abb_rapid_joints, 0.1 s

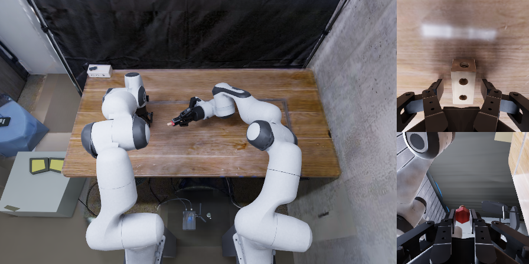R joints -15 70 36 -80 55 85 -86, 532 110 172, -50 83 23, -15 18 -97, 21. L joints 4 45 1 -92 1 117 -41, 595 313 22, -35 0 -94, 1 -100 -1, 56. Camera -91 2 1246, 46 0 -89, -1 -100 0
T_ROB_R: MoveAbsJ [-15.2,69.7,35.8,-79.6,54.7,85.2,-86.3], vmax, fine, tool0;
T_ROB_R: g_MoveTo 21.4;
T_ROB_L: MoveAbsJ [4.0,45.0,1.5,-92.2,1.1,117.1,-40.8], vmax, fine, tool0;
T_ROB_L: g_MoveTo 55.9;

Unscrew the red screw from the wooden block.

T_ROB_R: MoveAbsJ [-16.4,69.8,37.1,-79.9,55.8,85.2,-87.6], vmax, fine, tool0;
T_ROB_R: g_MoveTo 0.3;
T_ROB_L: MoveAbsJ [4.6,44.9,0.9,-91.8,1.0,116.7,-40.3], vmax, fine, tool0;
T_ROB_L: g_MoveTo 56.1;
